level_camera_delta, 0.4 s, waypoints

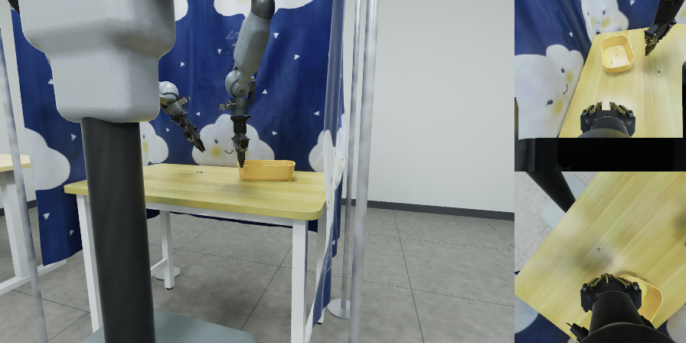R -62 190 1146, 2 100 2, -40 -1 92, 7. L -250 151 1365, 52 85 7, -16 18 -97, 26. Camera 265, 0 18 98, 100 1 0

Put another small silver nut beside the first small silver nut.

R459530475498526503493 L500500500500500500501
